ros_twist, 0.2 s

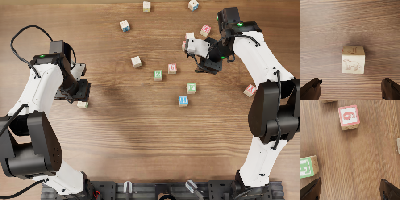R 429 -140 94, 11 39 -91, 99 -16 5, 59. L 313 286 76, 0 1 -100, -8 -100 -1, 59. Camera 25 27 895, 32 1 -95, -1 -100 -1

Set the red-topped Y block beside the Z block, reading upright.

right_twist: {linear: {x: -0.033, y: -0.100, z: -0.004}, angular: {x: -0.15, y: 0.03, z: -0.14}}
right_gripper: {position: 0.059}
left_twist: {linear: {x: 0.000, y: 0.000, z: 0.000}, angular: {x: 0.00, y: 0.00, z: 0.00}}
left_gripper: {position: 0.060}
